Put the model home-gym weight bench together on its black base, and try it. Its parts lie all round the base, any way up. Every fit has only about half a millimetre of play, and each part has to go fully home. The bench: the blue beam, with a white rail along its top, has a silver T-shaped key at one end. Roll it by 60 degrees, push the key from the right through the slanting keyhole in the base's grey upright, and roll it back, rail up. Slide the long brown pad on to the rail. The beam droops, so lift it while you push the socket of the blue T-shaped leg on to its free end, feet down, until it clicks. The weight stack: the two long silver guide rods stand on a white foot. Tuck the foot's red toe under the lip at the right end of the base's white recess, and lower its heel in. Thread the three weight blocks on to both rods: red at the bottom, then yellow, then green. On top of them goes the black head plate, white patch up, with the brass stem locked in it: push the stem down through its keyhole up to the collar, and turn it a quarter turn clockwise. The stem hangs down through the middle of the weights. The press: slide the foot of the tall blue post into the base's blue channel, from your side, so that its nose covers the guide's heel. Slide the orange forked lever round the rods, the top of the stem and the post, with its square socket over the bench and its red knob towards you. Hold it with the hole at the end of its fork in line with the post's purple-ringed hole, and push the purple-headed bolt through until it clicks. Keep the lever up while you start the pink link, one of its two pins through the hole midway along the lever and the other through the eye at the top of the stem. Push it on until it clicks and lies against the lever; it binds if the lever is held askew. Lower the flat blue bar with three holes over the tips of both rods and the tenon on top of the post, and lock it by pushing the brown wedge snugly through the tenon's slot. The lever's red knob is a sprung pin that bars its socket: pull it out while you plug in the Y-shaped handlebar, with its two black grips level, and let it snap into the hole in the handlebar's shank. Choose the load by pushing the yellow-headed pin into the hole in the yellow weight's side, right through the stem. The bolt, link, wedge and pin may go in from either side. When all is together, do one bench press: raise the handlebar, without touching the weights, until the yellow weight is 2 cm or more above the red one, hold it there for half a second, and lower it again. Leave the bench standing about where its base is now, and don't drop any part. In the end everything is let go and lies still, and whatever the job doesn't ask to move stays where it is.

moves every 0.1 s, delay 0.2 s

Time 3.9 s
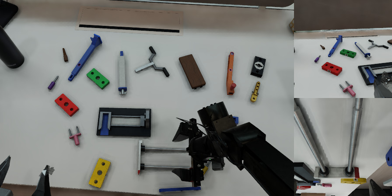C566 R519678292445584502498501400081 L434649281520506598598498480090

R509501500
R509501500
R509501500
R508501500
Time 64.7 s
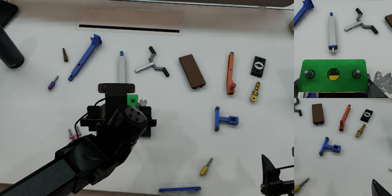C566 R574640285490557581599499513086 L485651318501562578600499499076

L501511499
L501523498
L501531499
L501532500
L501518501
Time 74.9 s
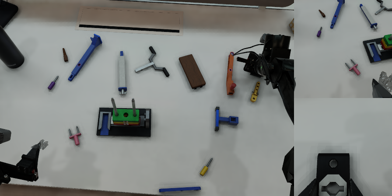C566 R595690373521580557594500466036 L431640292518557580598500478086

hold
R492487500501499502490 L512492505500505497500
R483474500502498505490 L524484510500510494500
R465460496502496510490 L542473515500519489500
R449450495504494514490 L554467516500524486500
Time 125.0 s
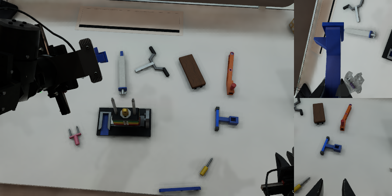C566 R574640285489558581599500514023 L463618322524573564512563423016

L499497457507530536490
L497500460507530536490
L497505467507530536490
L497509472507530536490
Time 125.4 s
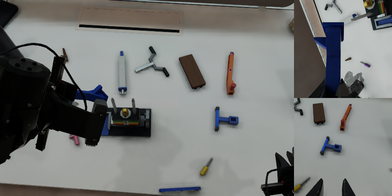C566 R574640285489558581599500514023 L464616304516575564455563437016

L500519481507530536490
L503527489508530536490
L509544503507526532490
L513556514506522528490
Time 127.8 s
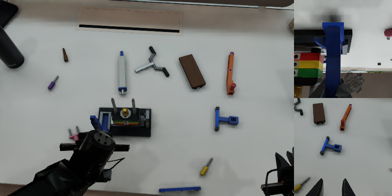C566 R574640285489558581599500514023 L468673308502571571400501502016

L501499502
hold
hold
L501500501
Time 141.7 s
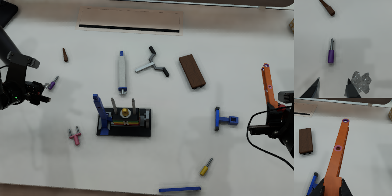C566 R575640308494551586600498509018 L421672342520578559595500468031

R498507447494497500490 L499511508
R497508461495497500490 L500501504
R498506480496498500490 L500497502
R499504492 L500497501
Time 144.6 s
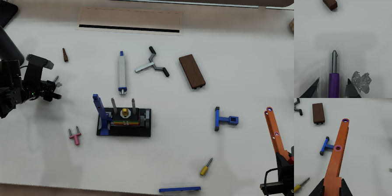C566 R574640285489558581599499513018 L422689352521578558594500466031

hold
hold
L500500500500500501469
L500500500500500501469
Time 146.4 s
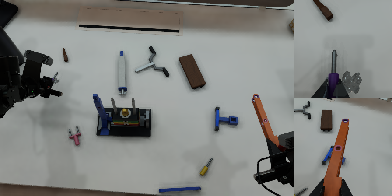C566 R567641299475551582593488535018 L428676348522577560595497469011

R463494543529468483490 L545475448500490486490
R463497538530469483490 L544478447501489485490
R463501530532471483490 L544482445502488482490
R464504525533472483490 L544485445502487479490
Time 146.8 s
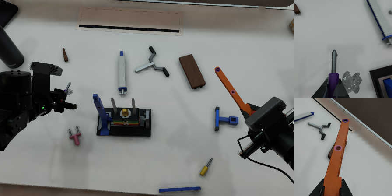C566 R555641317450533580567456560018 L446665327527573563596483478012

R465509518534473483490 L542488449500487476490
R466512512535474484490 L541489454499487474490
R466517505536475485490 L532492474499488476490
R466519500537476486490 L523494494498490479490
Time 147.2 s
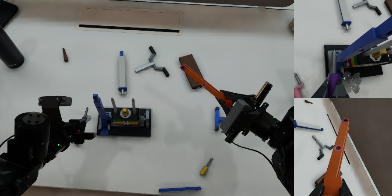C566 R542647325429517568533423554018 L464660306538564567590457491012

R467523492538478487490 L510496503499493488490
R468526487538479489490 L503498502500497495490
R471520486532483492490
R474513487525488494490
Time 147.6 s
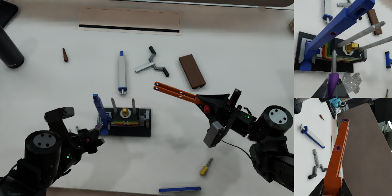C566 R530658324413505549506402521018 L470658304543558569581441499012

R485504493515494497490
R494501497506498499490
hold
hold
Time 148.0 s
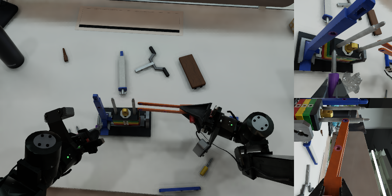C566 R523661321408500539500400499018 L469658304543558569581441499012

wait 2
R498501500
R495502500499502501490
R495502500
R494501500
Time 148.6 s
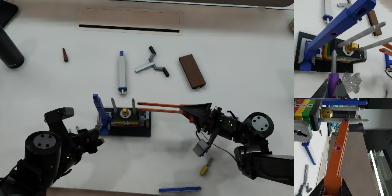C566 R522661321408499539500400498018 L469659304543558569581441499012

R494500501
R494501500
R493501500
R492500501
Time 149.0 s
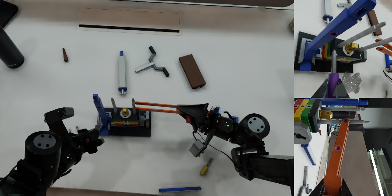C566 R520661321408499540500400498018 L469659304543558569581441499012

R493500501
R493501500
R493502500
R493502501
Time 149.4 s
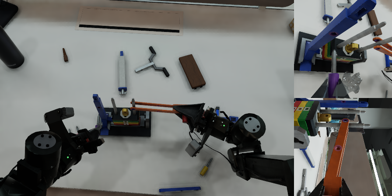C566 R518661321408499540500400498018 L469659304543558569581441499012

R493501501
R492501501
R493501500
R493501500
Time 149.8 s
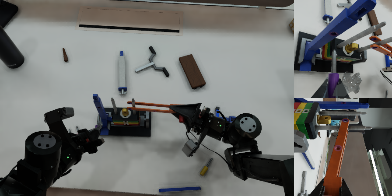C566 R515661321408499540501400498018 L469659304543558569581441499012

R493502501
R493502501
R493502501
R492501501
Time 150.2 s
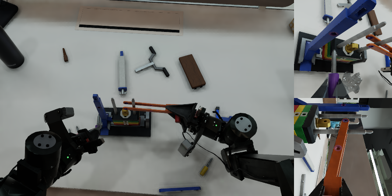C566 R513661321408499540501400499018 L469659304543558569581441499012

R493501500
R493501500
R492501501
R493501501
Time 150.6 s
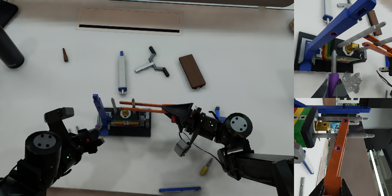C566 R510661321408499540501400499018 L469659304543558569581441499012

R493502500
R493502500
R493501500
R493501501
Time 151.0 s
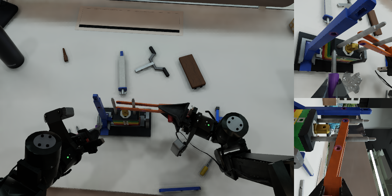C566 R508661321408499540500400499018 L469659304543558569581441499012

R492501501
R493501500
R493501500
R492501501
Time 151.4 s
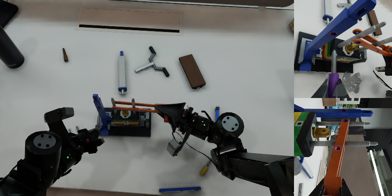C566 R505661321408499540500400499018 L469659304543558569581441499012

R493501501
R493501500
R493501501
R493501500
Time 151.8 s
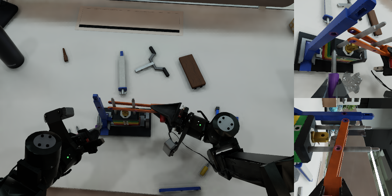C566 R503661321408499540500400499018 L469659304543558569581441499012

R495501500
R498501500
hold
hold
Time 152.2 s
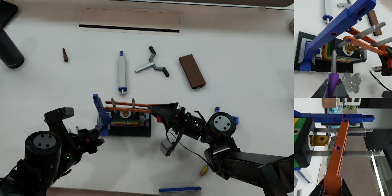C566 R501661321408499540500400499018 L469659304543558569581441499012

R497501500
R495501500
R494501500
R495501500
R497501501
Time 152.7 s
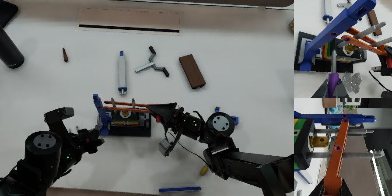C566 R500661321408499540500400499018 L469659304543558569581441499012

hold
hold
hold
hold
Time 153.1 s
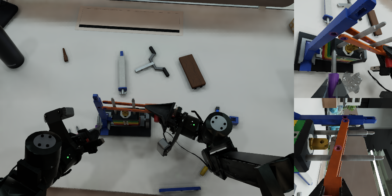C566 R499662321408500540500400499018 L469659304543558569581441499012

R500500499
hold
R500501499
hold
R498500499
R496500499
R494499500
R493499501
R495500501
R495500501
R495500501
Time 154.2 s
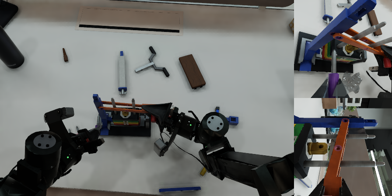C566 R497661321408500540500400499018 L469659304543558569581441499012

R496500501
hold
hold
hold
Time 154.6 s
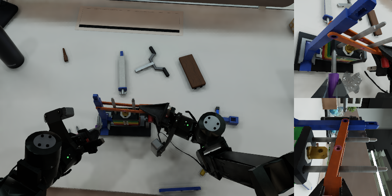C566 R495662321408500540500400500018 L469659304543558569581441499012

hold
L499500503501501501490
L498499505
L498499506502501501490
L500498507
L501498508
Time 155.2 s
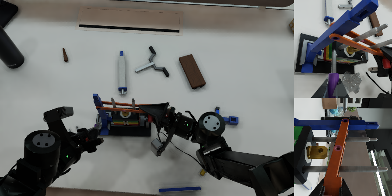C566 R495662321408500540500400499018 L468659305542558570582442499012

L502499507
L502499507
L501498507
L501498505
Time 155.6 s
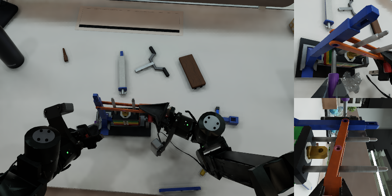C566 R495662321408500540500400499018 L469659307542558570582442498012

L501499503
L502499501
L502499501
L501499501
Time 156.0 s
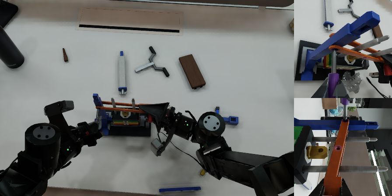C566 R495662321408500540500400499018 L469658308543557570582442498012

L501499501
L501499501
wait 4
L501500500
hold
hold
L501500501
L500500504
L500500506
L500500504
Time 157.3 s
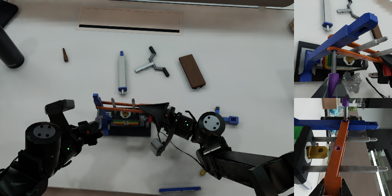C566 R495662321408500540500400499018 L469658309543557570582442497012

L500500505
L500499506
L500499506
L500500506499501500490
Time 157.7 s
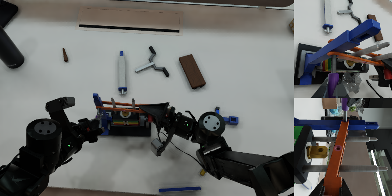C566 R495662321408500540500400499018 L469658311543557570582442498012

L500500507
L500500506
L500500506
L500500506
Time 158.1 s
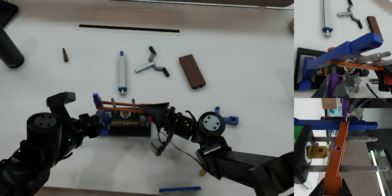C566 R495662321408500540500400499018 L469658314543558569581442498012

L500500504
L500500504
L500500505
L500500503
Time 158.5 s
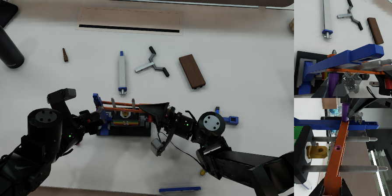C566 R495662321408500540500400499018 L469658316543558569581442498011

L500500503
L500500502
L500500502
hold
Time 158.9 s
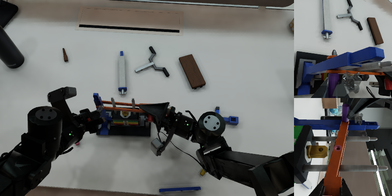C566 R496662321409500541500400499018 L469658316544558569581442498011

hold
hold
hold
L500500501
L500500500
L500500500500500500514
L500500501500500500512
L500500500500500500508
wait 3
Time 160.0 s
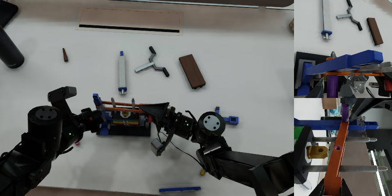C566 R495662321408500540500400499018 L469658316544558569581442498022

L496496494
L493492489
L491490485
L492492484
L495498489
L498502494
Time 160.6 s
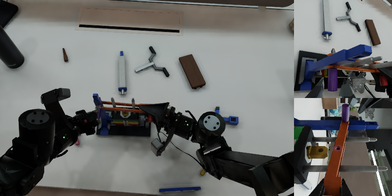C566 R495662321408500540500400499018 L466654312543557570581442497022

L500504496
L500503497
L500502497
L500502497
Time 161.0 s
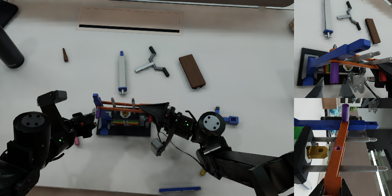C566 R495662321408500540500400499018 L466654311543558569581442498022

L500502498
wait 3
R500502501500500503490
R499505501500500506490
R499505501500500508490
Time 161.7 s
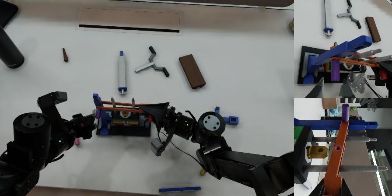C566 R495662321408499540501400499018 L466654311544558569581442498022

R499505500499500508490
R499503500499500505490
hold
hold
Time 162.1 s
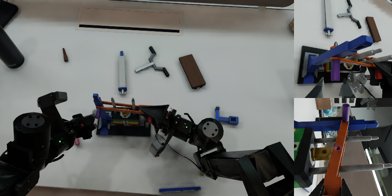C566 R495664321409491540509400499018 L466654311544558569581442498022

hold
hold
hold
R500499501500500500520
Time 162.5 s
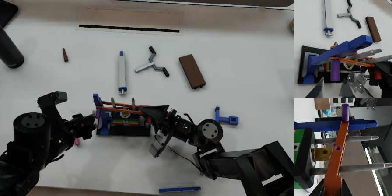C566 R495664321409491540510400500018 L466654311544558569581442498022

R500499501500500500520
R500500500500500500516
hold
hold
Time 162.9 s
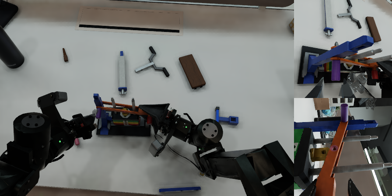C566 R495664321409491540510401499036 L466654311544558569581442498022

hold
hold
R510502496
R517502494
R519501493
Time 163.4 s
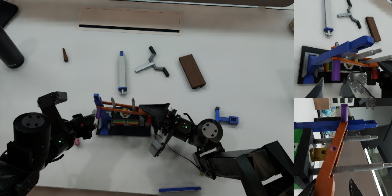C566 R495664321409491540510401499037 L466654311544558569581442498022

R513498495
R510497495
R509497494
R509498495
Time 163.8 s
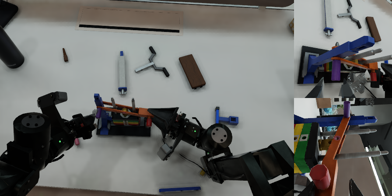C566 R501666319409491541510400500037 L466654311544558569581442498022

R508497496
R508498496
R508498496
R507498496
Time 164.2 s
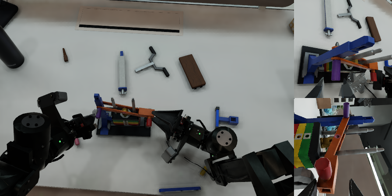C566 R504666317409491541510400500037 L466654311544558569581442498022

R505497497
R503497498
R501498498
R500498498
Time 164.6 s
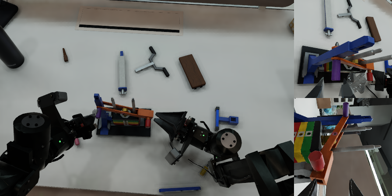C566 R506666317409491541510401500037 L466654311544558569581442498022

R500498499
R500498499
hold
hold
hold
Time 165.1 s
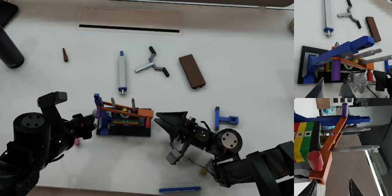C566 R506665316409490540510401499037 L466654311544558569581442498022

hold
R509491505494503501500 L495500491499496504500
R518482510487506502500 L491501481498492508500
R530472520477512505500 L484524474498484517510
R538469526468517508500 L479547472499479523510
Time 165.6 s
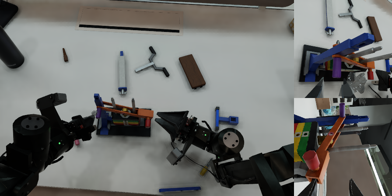C566 R509661317410491543512401505037 L465653308539560570584445500022

R543471522462520510500 L473553476505475530506
R545475517460521512500 L472541483512474532500
R547481508460522513500 L476529491520475532500
R548485500461523514500 L480521497524477531500
